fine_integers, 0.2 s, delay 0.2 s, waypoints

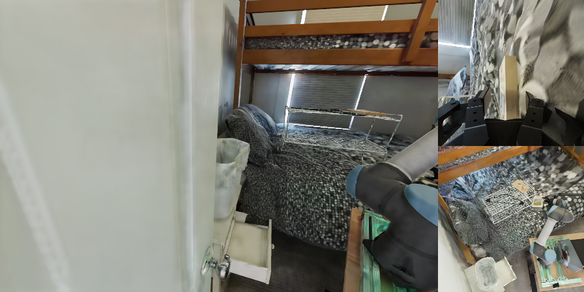R 585 -567 49, 89 24 -39, -34 -22 -92, 45. Camera -422 518 500, 94 9 -34, 10 -99 3
58529,-56698,4889,-17343,11619,-9095,4504

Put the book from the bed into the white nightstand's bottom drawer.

59892,-56096,4366,-17352,11684,-9032,493
